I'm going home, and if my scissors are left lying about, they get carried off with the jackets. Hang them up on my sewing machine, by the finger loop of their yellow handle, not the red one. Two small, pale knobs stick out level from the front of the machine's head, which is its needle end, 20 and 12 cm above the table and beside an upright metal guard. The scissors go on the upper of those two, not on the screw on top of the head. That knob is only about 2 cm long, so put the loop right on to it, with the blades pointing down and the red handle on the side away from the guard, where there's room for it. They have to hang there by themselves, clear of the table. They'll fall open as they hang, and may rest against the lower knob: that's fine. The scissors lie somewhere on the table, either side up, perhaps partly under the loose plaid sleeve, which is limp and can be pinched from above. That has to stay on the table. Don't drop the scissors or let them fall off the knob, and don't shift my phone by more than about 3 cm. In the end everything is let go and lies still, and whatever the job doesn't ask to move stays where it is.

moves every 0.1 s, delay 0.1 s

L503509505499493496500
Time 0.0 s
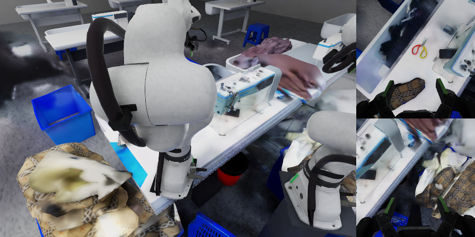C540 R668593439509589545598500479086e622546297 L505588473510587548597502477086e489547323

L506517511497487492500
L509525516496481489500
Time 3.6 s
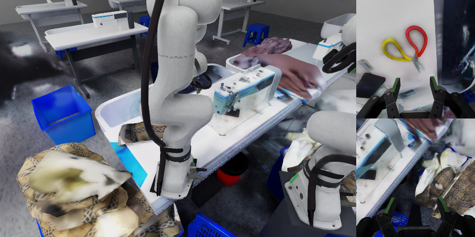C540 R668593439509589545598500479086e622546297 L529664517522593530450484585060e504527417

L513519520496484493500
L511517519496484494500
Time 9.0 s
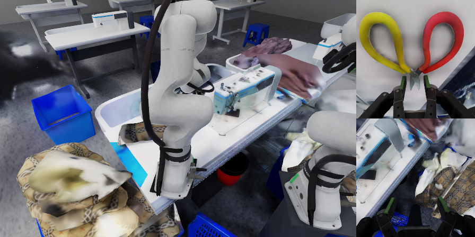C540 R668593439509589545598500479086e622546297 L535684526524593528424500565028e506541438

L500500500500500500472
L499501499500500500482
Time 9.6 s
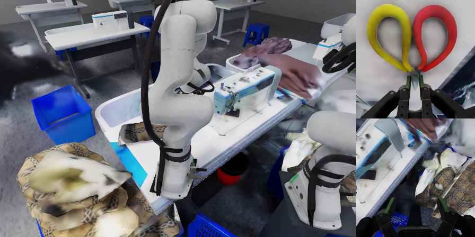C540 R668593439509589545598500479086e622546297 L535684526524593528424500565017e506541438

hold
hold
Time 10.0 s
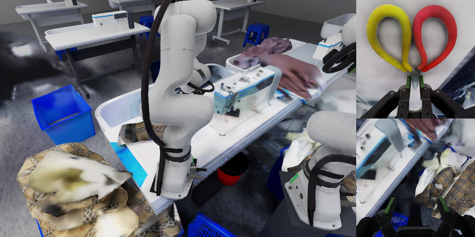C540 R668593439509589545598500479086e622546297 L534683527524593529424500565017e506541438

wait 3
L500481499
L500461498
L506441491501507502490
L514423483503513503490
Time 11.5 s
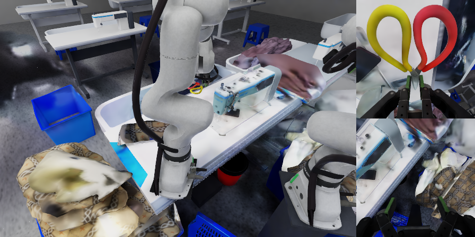C540 R668593439509589545598500479086e622546297 L545650518513591539446473580017e507524408

L513444470511507514490
L515435466512508517490
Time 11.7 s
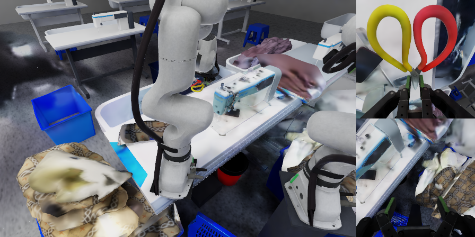C540 R668593439509589545598500479086e622546297 L547646516511590542451468581017e506523404

L514429464513508520490
L512428462513507521490
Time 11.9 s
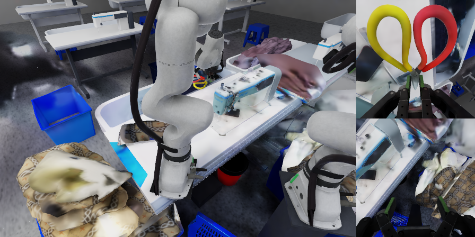C540 R668593439509589545598500479086e622546297 L552638511506588546460460582017e504521396

L508432462514506523490
L506439462514506525490
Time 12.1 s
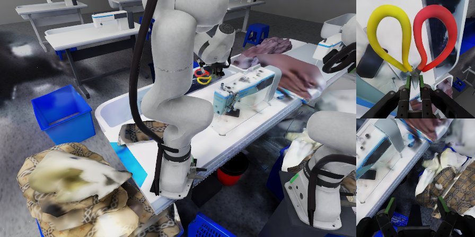C540 R668593439509589545598500479086e622546297 L558627505500586552472450582017e504520384

L506444462514505526490
L506452463513504525490
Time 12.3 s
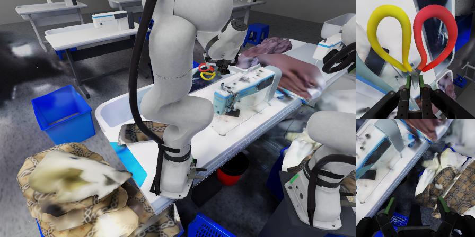C540 R668593439509589545598500479086e622546297 L561622500494583555480445581017e505520378

L507456466513504524490
L503463475512502519490e511511450
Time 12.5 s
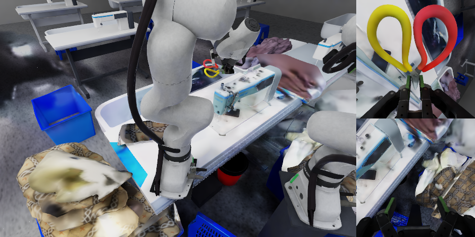C540 R668593439509589545598500479086e622546297 L564618494488580559491440580017e506521371

L506466476511501518490e514513454
L508468475511501519490
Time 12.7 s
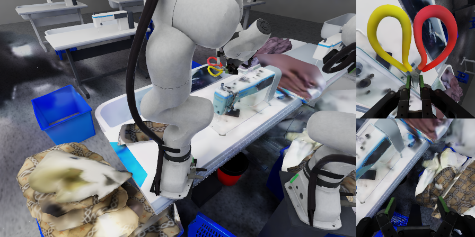C540 R668593439509589545598500479086e622546297 L567615490484576562498437577017e507522366

L507470476509501518490
L511472473509501518490e515515463
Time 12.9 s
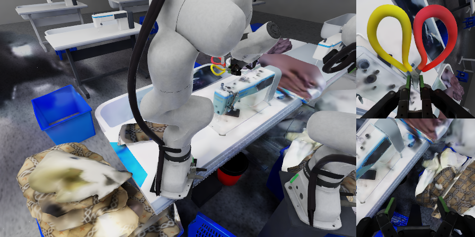C540 R668593439509589545598500479086e622546297 L570613485479573565506435575017e509524362

L514473472509501519490e518516463
L513474474509501518490
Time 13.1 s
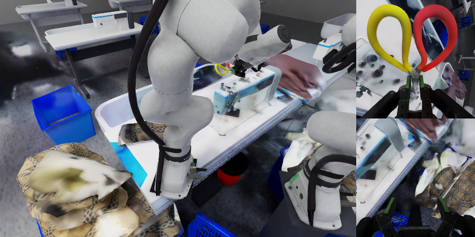C540 R668593439509589545598500479086e622546297 L574612481475570567514434574017e512525358

L514476472509501519490
L516477470509500519490e522519468
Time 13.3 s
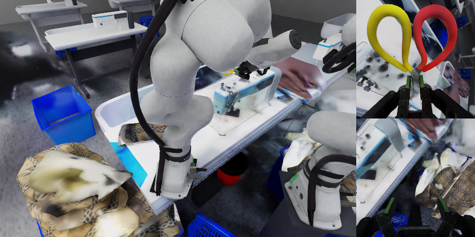C540 R668593439509589545598500479086e622546297 L578612476471566570522434572017e514527355

L516478472508500519490e525521467
L518481471508500520490
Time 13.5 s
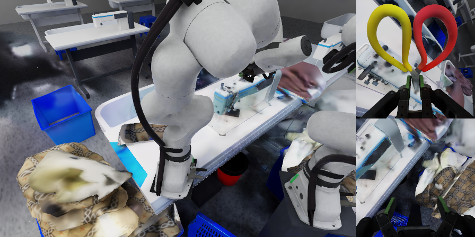C540 R668593439509589545598500479086e622546297 L582612470467562571529435570017e517528352

L517482471509499522490
L513483477509498519490e529527469
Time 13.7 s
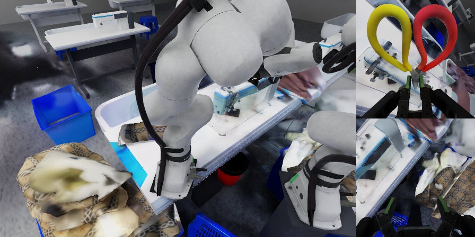C540 R668593439509589545598500479086e622546297 L586612464462556573539438568017e522531349

L515491478505501518490e528527471
L514497479503502518490
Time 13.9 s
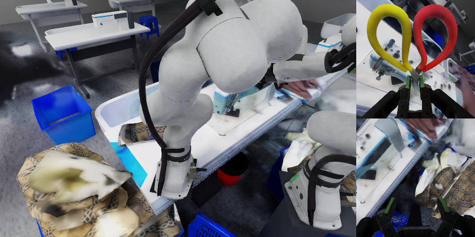C540 R668593439509589545598500479086e622546297 L590614460460554574546442567017e525533347

L510497483503502516490
L508506487502503515490
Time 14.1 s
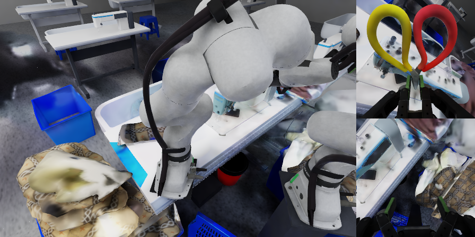C540 R668593439509589545598500479086e622546297 L592617457459552574552446567017e527535346

L506514490500504515490e522519486
L503518494499503515490e522519488
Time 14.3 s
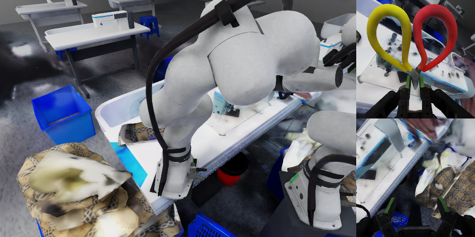C540 R668593439509589545598500479086e622546297 L594621454458552575558452566017e530536345

L501523499499504514490
L500526504500504513490
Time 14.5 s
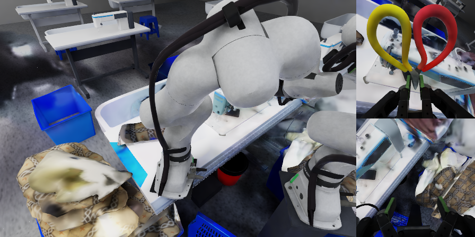C540 R668593439509589545598500479086e622546297 L594628452457552574564460565017e533538346

L500530507500505513490
L498521509502503510490
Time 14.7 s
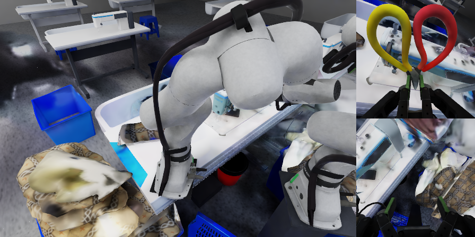C540 R668593439509589545598500479086e622546297 L594634452456552574569466564017e536539346

L497523510502503510490e524523488
L497526510502504510490e525526487
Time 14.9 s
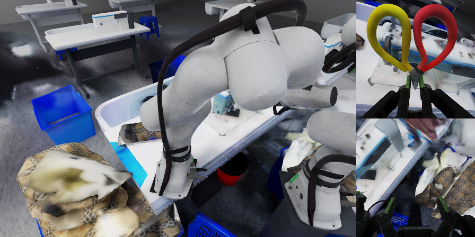C540 R668593439509589545598500479086e622546297 L594638452456552573571470564017e538540347

L497530510501505511490
L496524511503503509490
